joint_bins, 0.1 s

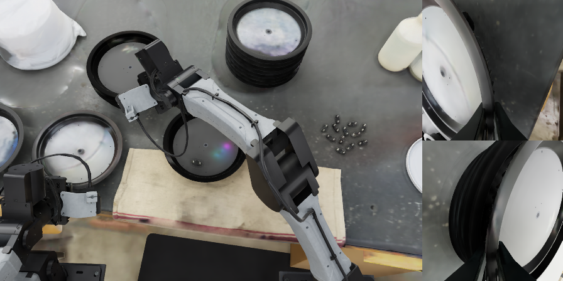R joints 44 138 119 -32 1 -85, 451 127 94, 47 43 -77, 61 47 64, 10. L joints 0 36 14 -31 0 90, 202 300 47, 60 0 -80, -80 0 -60, 10. Camera -33 -28 840, 42 0 -91, 4 -100 2

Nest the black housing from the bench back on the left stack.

128 128 128 128 128 128 0 128 127 127 128 128 129 0
